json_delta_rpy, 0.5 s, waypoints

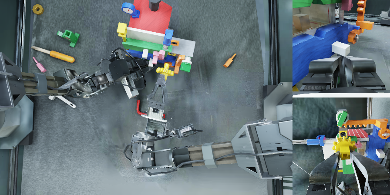R 94 -39 160, 97 -26 1, 2 2 -100, 15. L 161 -12 42, 36 -91 -22, -93 -37 0, 0. Camera 2 -2 719, 8 1 -100, -1 -100 -1

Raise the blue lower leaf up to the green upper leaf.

{"right": {"position": {"x": -0.1, "y": 0.1, "z": -0.2}, "grip": 0.00}, "left": {"position": {"x": 1.6, "y": -5.6, "z": -4.4}, "rotation": {"roll": 0.2, "pitch": 0.1, "yaw": 0.0}}}
